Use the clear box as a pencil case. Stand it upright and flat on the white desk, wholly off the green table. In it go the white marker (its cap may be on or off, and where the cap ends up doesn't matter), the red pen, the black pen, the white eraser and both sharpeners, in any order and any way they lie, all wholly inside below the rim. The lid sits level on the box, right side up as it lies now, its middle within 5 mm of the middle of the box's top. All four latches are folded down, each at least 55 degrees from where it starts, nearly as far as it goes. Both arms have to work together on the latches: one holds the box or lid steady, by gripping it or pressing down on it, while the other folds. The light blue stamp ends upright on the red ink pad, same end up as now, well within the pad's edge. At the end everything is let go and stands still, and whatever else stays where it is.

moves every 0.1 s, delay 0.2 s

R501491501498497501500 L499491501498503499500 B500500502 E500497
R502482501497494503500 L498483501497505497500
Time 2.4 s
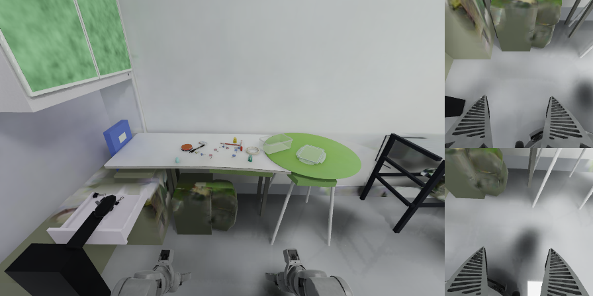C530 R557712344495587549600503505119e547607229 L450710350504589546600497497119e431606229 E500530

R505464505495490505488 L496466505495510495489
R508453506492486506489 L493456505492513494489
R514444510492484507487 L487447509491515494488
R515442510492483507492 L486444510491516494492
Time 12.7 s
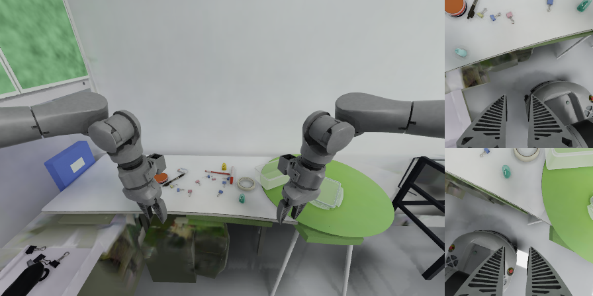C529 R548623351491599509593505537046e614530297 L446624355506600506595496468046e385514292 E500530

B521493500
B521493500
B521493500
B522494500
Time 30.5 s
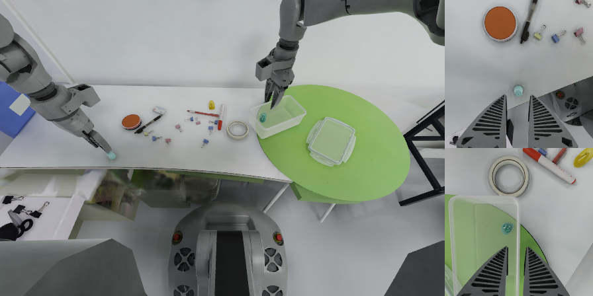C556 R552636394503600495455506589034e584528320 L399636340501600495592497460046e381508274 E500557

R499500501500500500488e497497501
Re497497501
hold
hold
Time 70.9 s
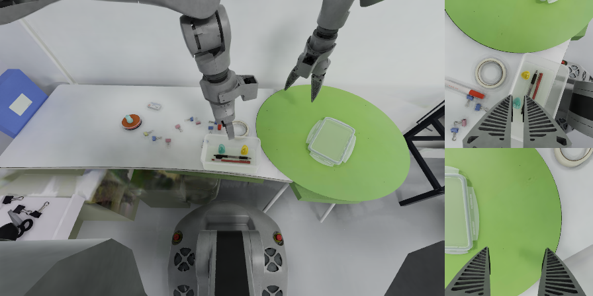C556 R581626400511599505419506558107e594522316 L511626345513599500531496405022e429502319 E500557

L492497552502464496505
L492498549502464496500
L491500548501463496500
L490500548501463496500
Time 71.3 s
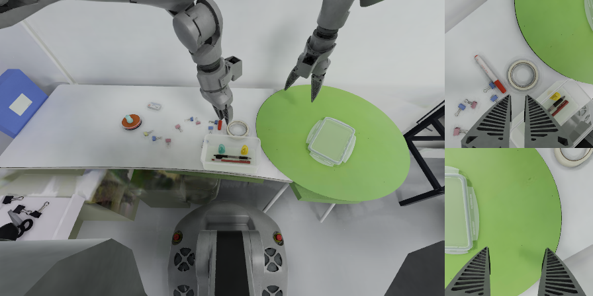C556 R581626400511599505419506558107e594522316 L508627366516598508575493434028e429504319 E500557

L490512543500467497500
L492523537500471497500
L495528519499483498500
L498528505499494499500
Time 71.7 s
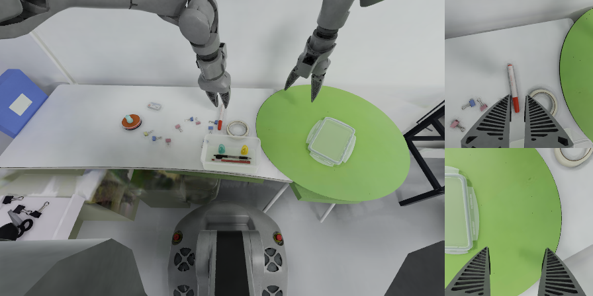C556 R581626400511599505419506558107e594522316 L504628389516597517597488478028e431507320 E500557

L500517499
L500507498e505499501
L500502499e505496500
L503498501
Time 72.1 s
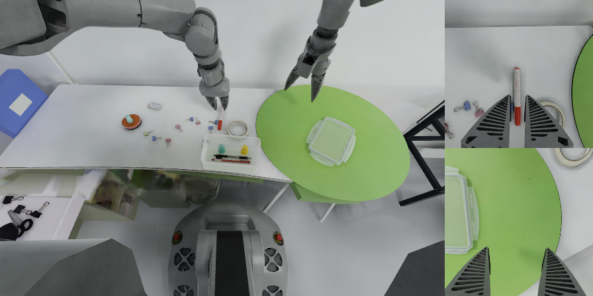C556 R581626400511599505419506558107e594522316 L503636392515597518598487488028e433512322 E500557

L503499499
L501500498
hold
hold
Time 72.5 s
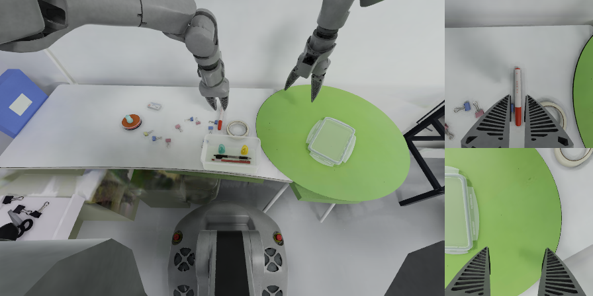C556 R581626400511599505419506558107e594522316 L503636392515597518598487488028e434511322 E500557

hold
L501508501500499500500
L502515502500498500500
L502524502500498501500
L501530502500498501500
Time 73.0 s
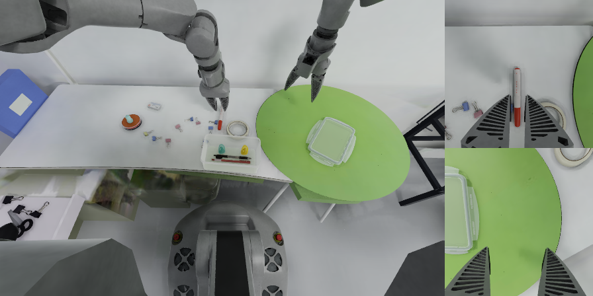C556 R581626400511599505419506558107e594522316 L503637393515597518599487489028e435512322 E500557

L501524500
L500516499
L500509500500500500494
L499506500500500500494
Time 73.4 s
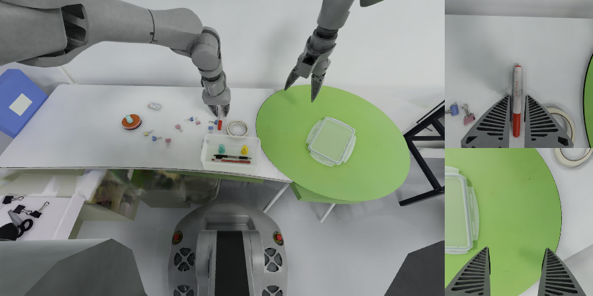C556 R581626400511599505419506558107e594522316 L504646393514597518599487492028e438517323 E500557

L499504501500500500484e505497500
L499502501501500501487e505497500
L501497503501500500495
L500499501500501500495
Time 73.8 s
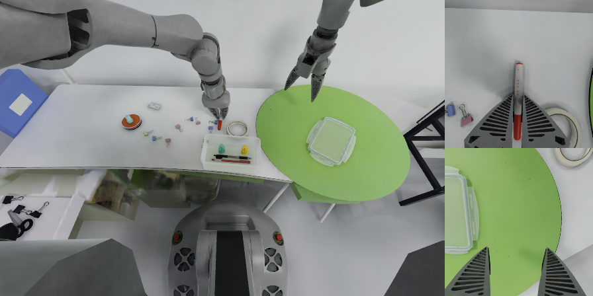C556 R581626400511599505419506558107e594522316 L504649393514597518599487492015e440518323 E500557

L500499500500501500495
L501490500500500500504
L500481501
L500476501
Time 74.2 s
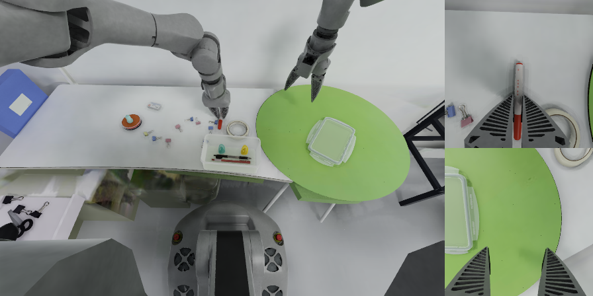C556 R581626400511599505419506558107e594522316 L504648393514597518599487492015e440517323 E500557

L500475500
L500484500
L499494500
hold
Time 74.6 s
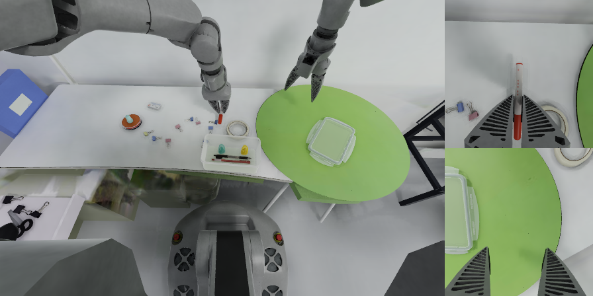C556 R581626400511599505419506558107e594522316 L504640394514597519599487492015e438513323 E500557

hold
hold
L500490499
L500480499
L501467491500508500500
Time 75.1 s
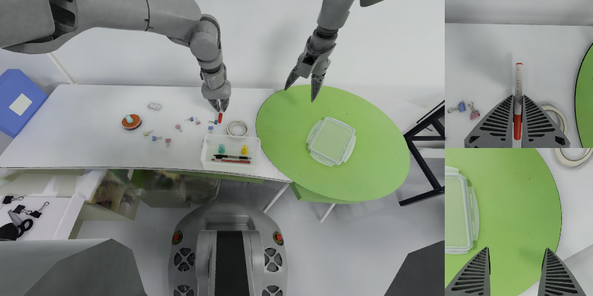C556 R581626400511599505419506558107e594522316 L504639393514597518599487492015e437511322 E500557

L502458481500515499500
L504471468499526498500
L505488458498534498500
L505498450497537498500
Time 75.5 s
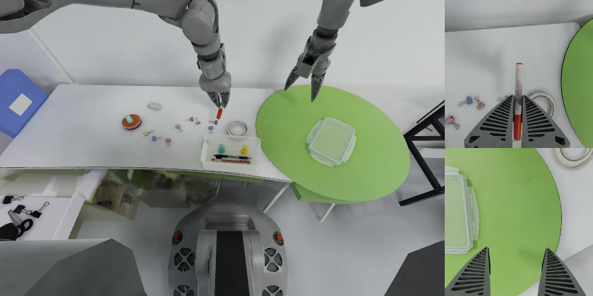C556 R581626400511599505419506558107e594522316 L505627386518597515596486476015e432504320 E500557

L505499450497537498500
L504500449496537498500
L504502448496537499500
L504503447496537499500
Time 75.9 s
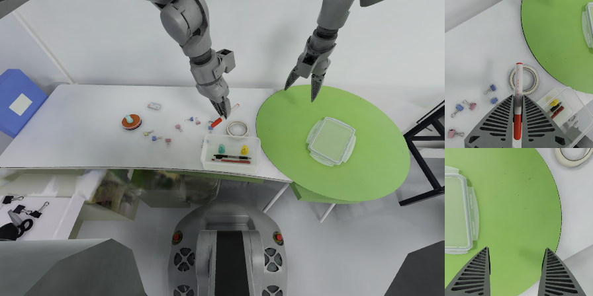C556 R581626400511599505419506558107e594522316 L509624365525597501570483430015e427501318 E500557

L505502446496537498500
L506501446496537498500
L508500448497537498500
L507516465498524498500
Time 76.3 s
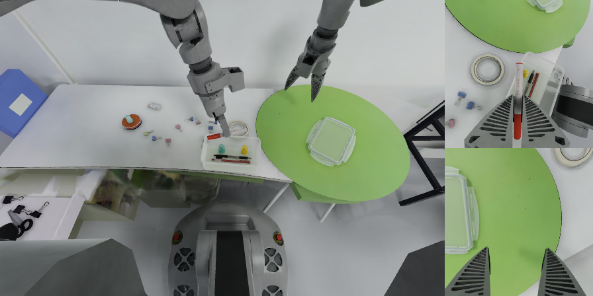C556 R581626400511599505419506558107e594522316 L508625340522596483523478405015e425501317 E500557

L505534482499512498500e505524507
L501541491499505499500e503532508
L501539493
L500529497
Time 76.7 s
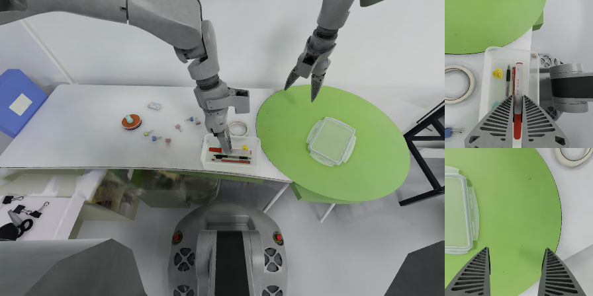C556 R581626400511599505419506558107e594522316 L509633328518595476493476403015e428504319 E500557

L500521498
L500511499
L500505500
L499502501
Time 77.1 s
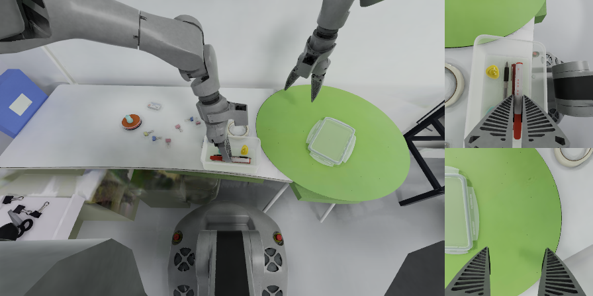C556 R581626400511599505419506558107e594522316 L509643327518595474493475403015e429511320 E500557

L499502500
L499502500
L499502500
hold
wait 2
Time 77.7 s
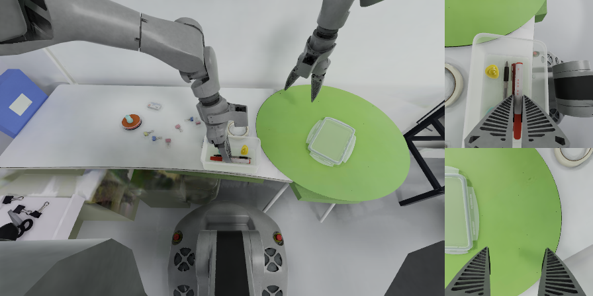C556 R581626400511599505419506558107e594522316 L509644327518595474493475403015e429512321 E500557

hold
L500500500500500501515
L500500500500500500515
L500500500500500500510
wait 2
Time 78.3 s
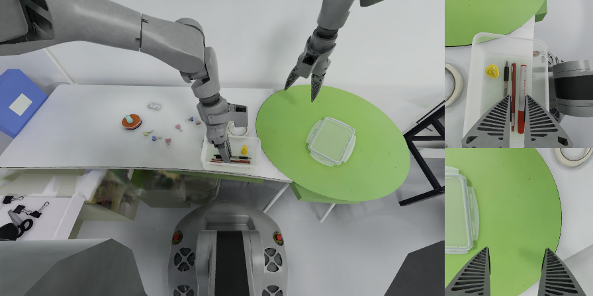C556 R581626400511599505419506558107e594522316 L509644327518595474493475403028e429512321 E500557

hold
hold
L500490500
L500481500
L499462501
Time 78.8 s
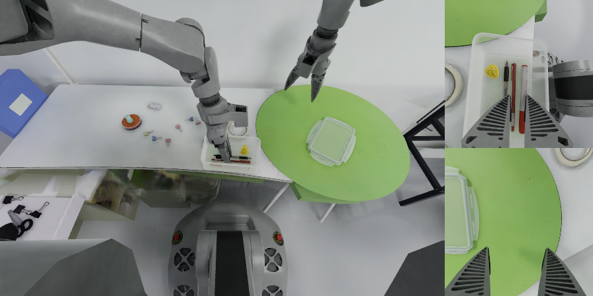C556 R581626400511599505419506558107e594522316 L509644327518595474492475403028e429511320 E500557

L498449502
L480460519503502502500
L462478534506505505500
L455489542508506505505e487489492
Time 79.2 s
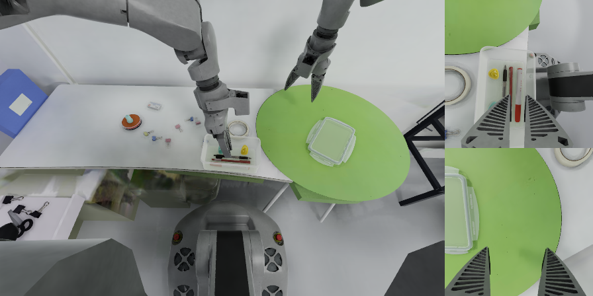C557 R581626400511599505419506558107e594522316 L507630328517595475492476403028e426503318 E500557

L455493543508507505505e487494493
L453498540506506505505
L454497541507506505500
L454496543507507505505
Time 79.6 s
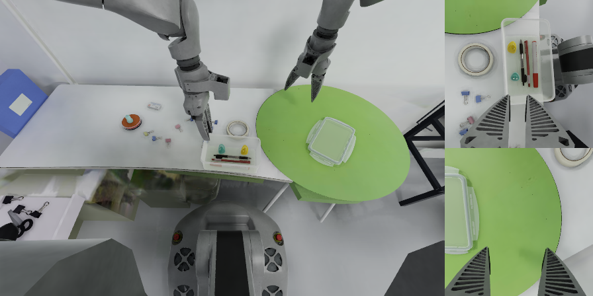C556 R581626400511599505419506558107e594522316 L488628343506598483484485403032e422498315 E500557

L454496542507507505500
L454496542507506505500
L453497541507506505500
L453497541507507505505
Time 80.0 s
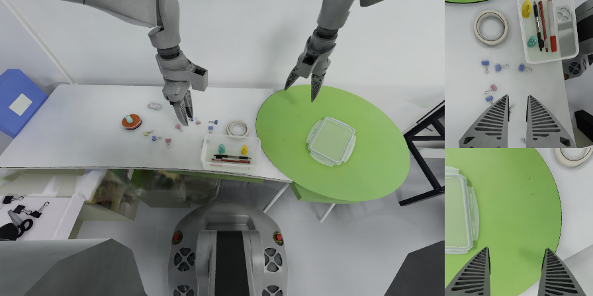C556 R581626400511599505419506558107e594522316 L467628361497600494475493403037e420496314 E500557

L453497541507507505505
L453498541507507505505
L452499540507507505500
L458510535506506505500
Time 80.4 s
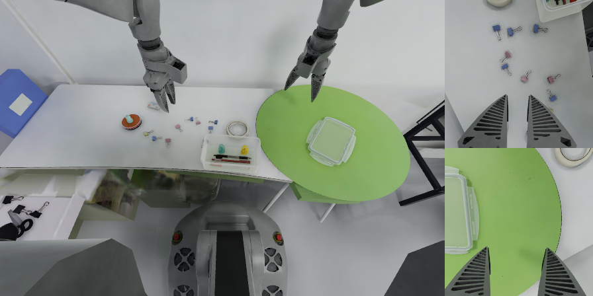C556 R581626400511599505419506558107e594522316 L447628378489599505465501406041e418498313 E500557

L464521530505504504500
L480526516502503502500
L493525504
L499515500
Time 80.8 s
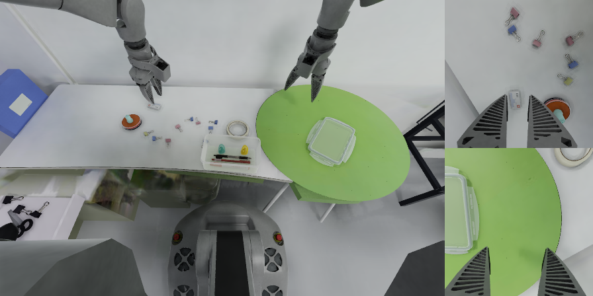C556 R581626400511599505419506558107e594522316 L430634392483598514458506409043e418502315 E500557

L500505499
hold
hold
hold
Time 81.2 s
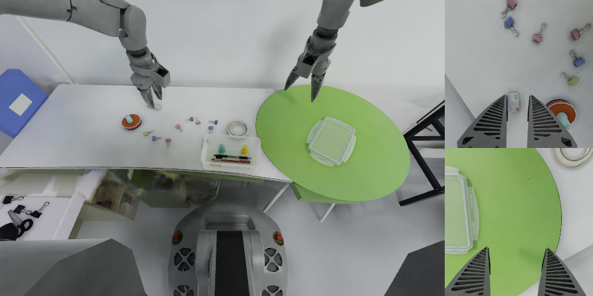C556 R581626400511599505419506558107e594522316 L429639392483598514458506410043e420506316 E500557

L494500508500497500500
L487500515500493500500
L485501516500492500500
L485501516500492500500
L493501508499495499500
L501502501
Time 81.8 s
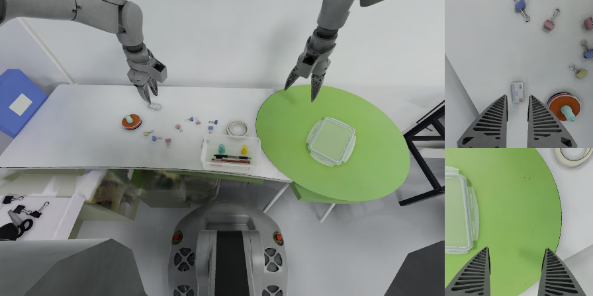C556 R581626400511599505419506558107e594522316 L423638399481597514465506406043e423509318 E500557

L503502498
L503501498
L503500498
L503500499
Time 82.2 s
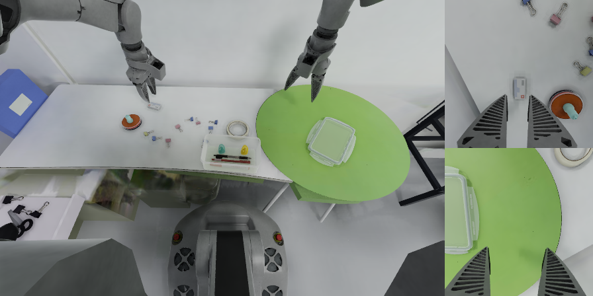C556 R581626400511599505419506558107e594522316 L422639401481597513468506405043e426512320 E500557

hold
hold
hold
hold
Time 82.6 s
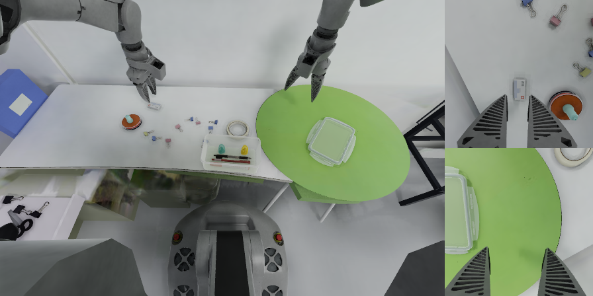C556 R581626400511599505419506558107e594522316 L422639400481597512468506405043e426512320 E500557

L500507500
L499515501
L499523502500499500500
L499528502
L500523501
L501516500
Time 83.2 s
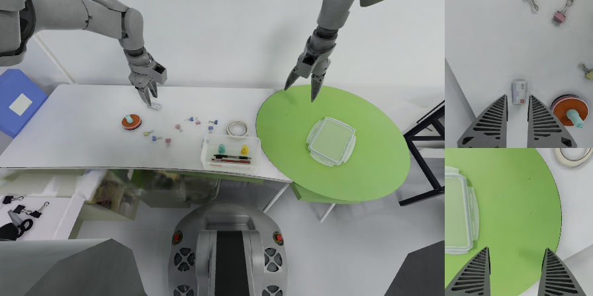C556 R581626400511599505419506558107e594522316 L422645401481597512469506405043e428517321 E500557

L501509500501500500490
L501505500501500500490
L498502501500500500482
L497500502500500501487
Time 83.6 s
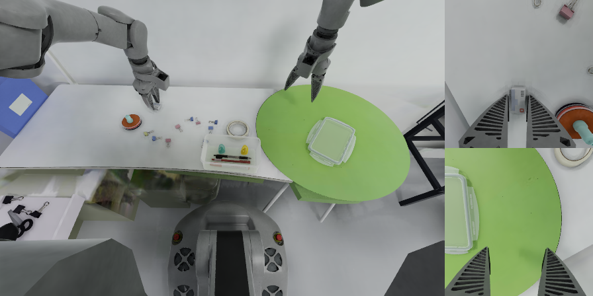C556 R581626400511599505419506558107e594522316 L423651401482598512469506405035e431521322 E500557

L499500500500500500494
L499500500500500500494
L499500500500499500494
L499490500500500500504
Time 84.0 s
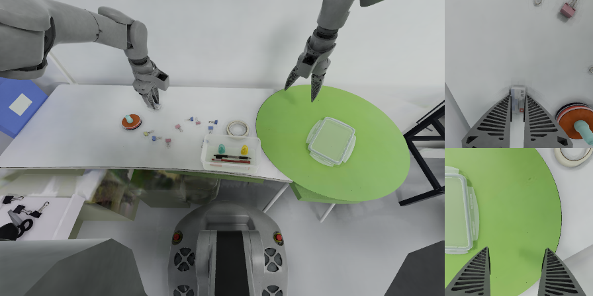C556 R581626400511599505419506558107e594522316 L422651401481598512469506405026e431522322 E500557

L499481500
L498475502
L497474502
L497484502
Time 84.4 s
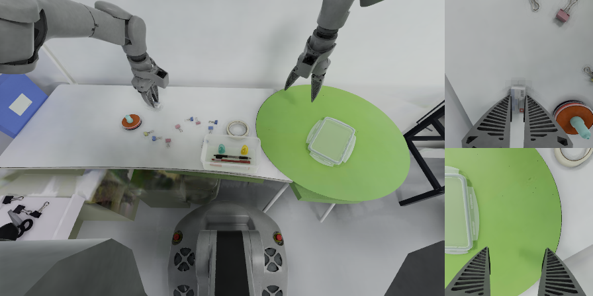C557 R581626400511599505419506558107e594522316 L423647400482598512469505405026e429519321 E500557

L498493502
L498498500
L498499500
L498499500
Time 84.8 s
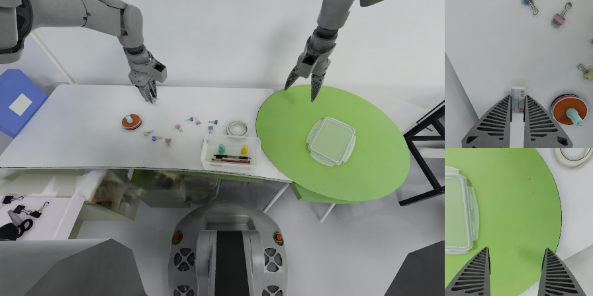C557 R581626400511599505419506558107e594522316 L423642401482598512469506405026e428515320 E500557

L498499500
hold
hold
hold
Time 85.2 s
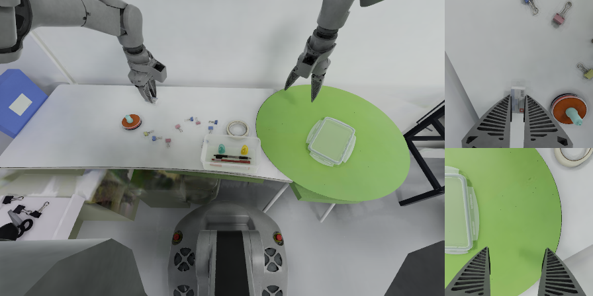C557 R581626400511599505419506558107e594522316 L422642401482598512469506405026e427514320 E500557

hold
L500491500
L500481500
L508467495501499500500
L516458489
L532469479501497500500
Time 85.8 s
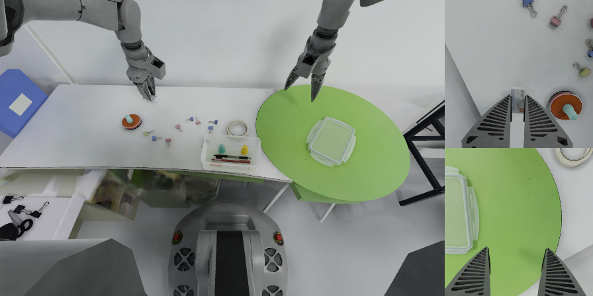C557 R581626400511599505419506558107e594522316 L423637400481598512469505405026e426511319 E500557

L544485470501496500500
L549495465501496500500
L549497465501496500500
L550497465501497500500
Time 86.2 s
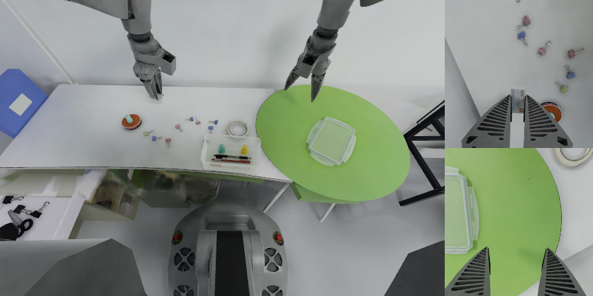C557 R581626400511599505419506558107e594522316 L437628389481598511474505404025e422499315 E500557

L552497465501497500500
L551498465500497500500
L550499464500497501500
L550501463501497501500
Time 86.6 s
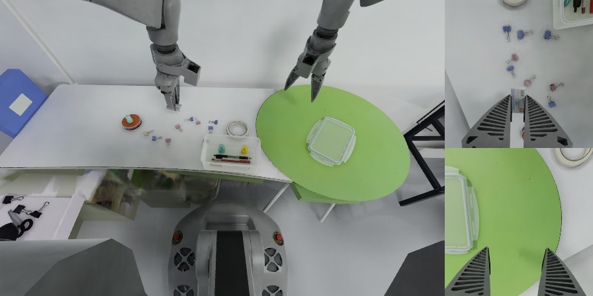C557 R581626400511599505419506558107e594522316 L458627374481598510480506402025e425495315 E500557

L550502462501497501500
L549503462500497500500
L550504461500497500500
L549504460499497501500
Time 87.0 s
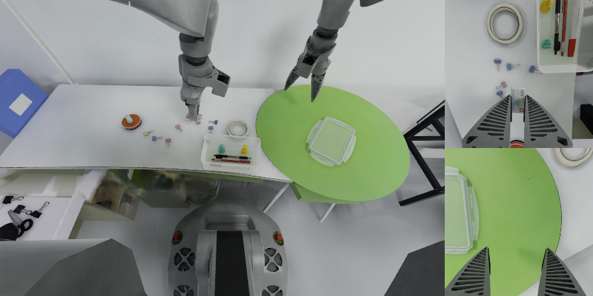C557 R581626400511599505419506558107e594522316 L479626359480598509486507401025e434495318 E500557

L549505459499497501500
L552502466501498500500
L555499469503497500500e565481488
L541515479503499501500e553498492
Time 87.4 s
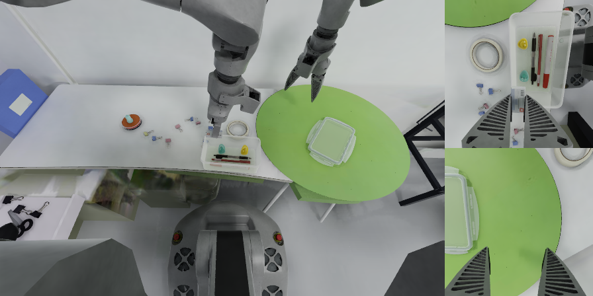C557 R581626400511599505419506558107e594522316 L499628342479598505492503400025e449498320 E500557

L529531491503500500500e538514497
L514537496
L506536498
L504527500
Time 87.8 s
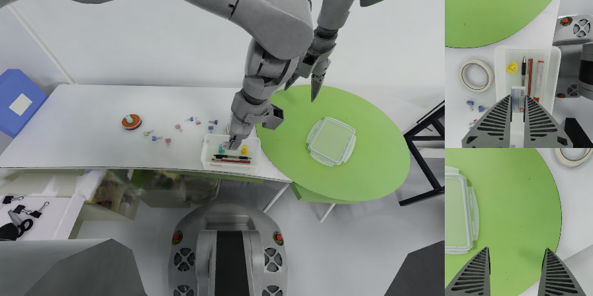C557 R581626400511599505419506558107e594522316 L511636334478597507494506400025e466498318 E500557

L504518501e514501496
L504509502e512494495
L507500504
L504499502
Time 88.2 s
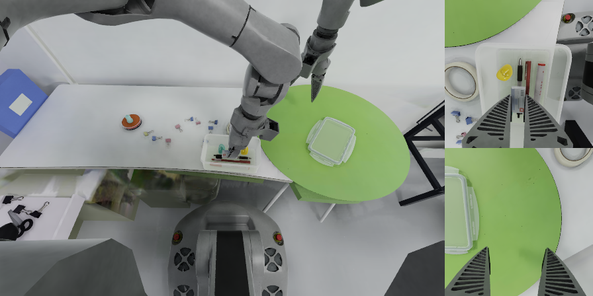C557 R581626400511599505419506558107e594522316 L511646333478597506494505400025e470503318 E500557

L503500501
L503500501
L503500501
L502500501
hold
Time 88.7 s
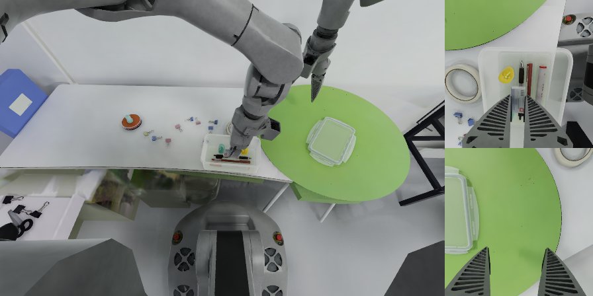C557 R581626400511599505419506558107e594522316 L512646334478597507494506400025e471502318 E500557

hold
hold
L500500500500500500515
L500500500500500500515
L500500500500500500510
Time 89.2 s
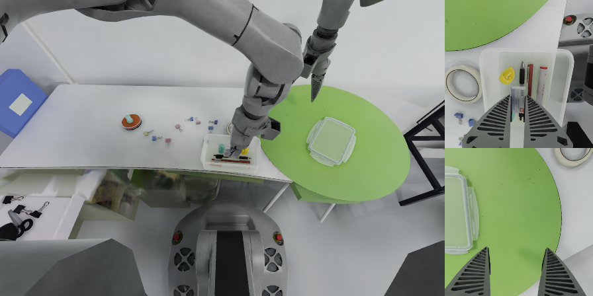C557 R581626400511599505419506558107e594522316 L512646334479597507494506400028e471502318 E500557

hold
hold
hold
hold
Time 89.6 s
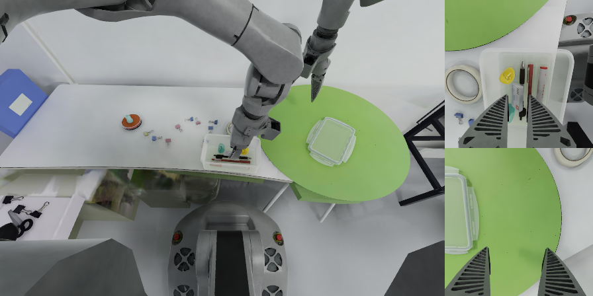C557 R581626400511599505419506558107e594522316 L512646334479597507494506400039e471502318 E500557

L500491500
L500483500
L500467500
L499455501e501458484
L514464509501486497518e511470485
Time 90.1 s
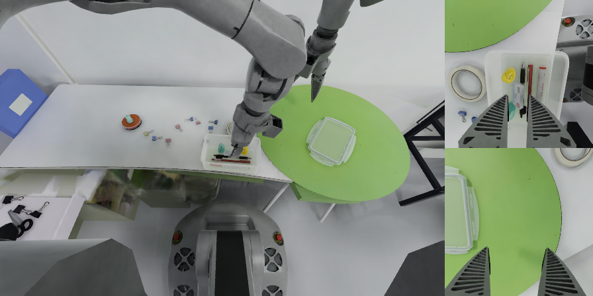C557 R581626400511599505419506558107e594522316 L513641334479598507494506400039e471499317 E500557

L533476518502474493518
L540489523503469492525
L540497520502468492518
L540500520502468492525
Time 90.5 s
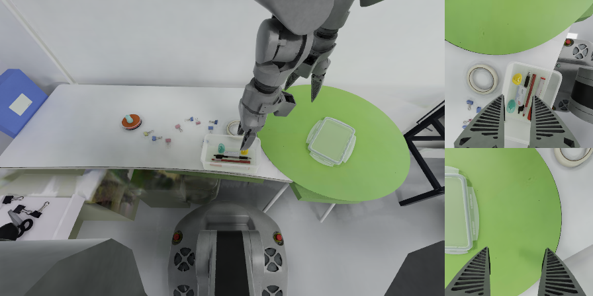C557 R581626400511599505419506558107e594522316 L523629337485599502520505402059e475491312 E500557

L542500520502467491518
L539500520502470492522
L535500519502473493516
L526501513502481495514e499516506
